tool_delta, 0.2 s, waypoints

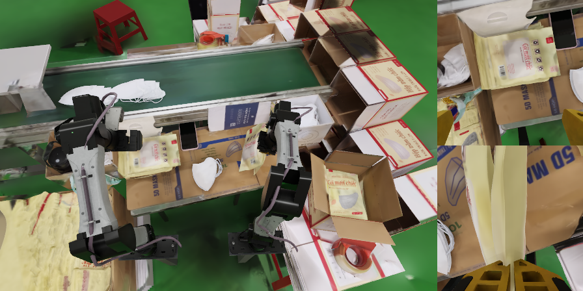R 195 809 458, -10 99 13, 96 13 -23, 0. L -305 648 397, -4 88 47, 100 2 4, 94. Camera 957, 1 86 51, 100 -1 0

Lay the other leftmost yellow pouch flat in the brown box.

R500493493496502499499 L500500500500500500500
